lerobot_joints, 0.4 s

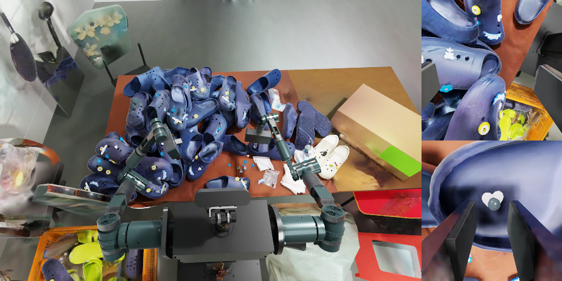R joints -41 84 67 -49 21 95 24, 604 -265 88, -1 0 -100, -19 -98 0, 24. L joints -137 -87 132 -113 -49 129 -2, 441 206 351, 6 -15 -99, -93 -37 0, 78. Camera -170 33 1459, 52 -1 -86, -3 -100 -1
{"right_j1.pos": -41.4, "right_j2.pos": 84.0, "right_j3.pos": 67.3, "right_j4.pos": -49.3, "right_j5.pos": 20.8, "right_j6.pos": 94.9, "right_j7.pos": 24.1, "right_grip.pos": 30, "left_j1.pos": -136.6, "left_j2.pos": -86.9, "left_j3.pos": 131.9, "left_j4.pos": -112.7, "left_j5.pos": -49.0, "left_j6.pos": 128.6, "left_j7.pos": -1.8, "left_grip.pos": 98}

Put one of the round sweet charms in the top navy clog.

{"right_j1.pos": -44.8, "right_j2.pos": 84.9, "right_j3.pos": 60.1, "right_j4.pos": -65.6, "right_j5.pos": 24.2, "right_j6.pos": 100.1, "right_j7.pos": 16.2, "right_grip.pos": 34, "left_j1.pos": -136.6, "left_j2.pos": -86.9, "left_j3.pos": 131.9, "left_j4.pos": -112.7, "left_j5.pos": -49.0, "left_j6.pos": 128.6, "left_j7.pos": -1.8, "left_grip.pos": 98}
